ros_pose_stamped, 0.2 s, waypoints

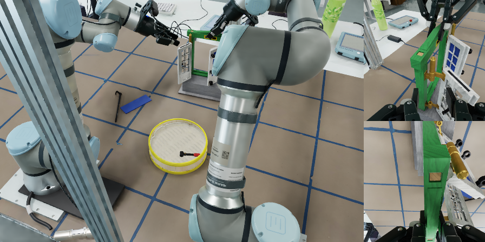R 682 17 280, -6 56 -82, -100 -9 1, 20. L 624 147 256, 42 -73 -53, -86 -50 0, 43. Camera -367 -279 928, 63 26 -73, 37 -93 0
right_pose: {position: {x: 0.6816, y: 0.0171, z: 0.2795}, orientation: {x: -0.705, y: 0.644, z: 0.223, w: 0.195}}
right_gripper: {position: 0.0204}
left_pose: {position: {x: 0.6241, y: 0.1471, z: 0.2560}, orientation: {x: 0.758, y: -0.435, z: 0.420, w: 0.243}}
left_gripper: {position: 0.0426}

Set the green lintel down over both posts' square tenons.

right_pose: {position: {x: 0.6816, y: 0.0171, z: 0.2774}, orientation: {x: -0.706, y: 0.644, z: 0.223, w: 0.195}}
right_gripper: {position: 0.0000}
left_pose: {position: {x: 0.6243, y: 0.1472, z: 0.2561}, orientation: {x: 0.759, y: -0.435, z: 0.420, w: 0.244}}
left_gripper: {position: 0.0418}
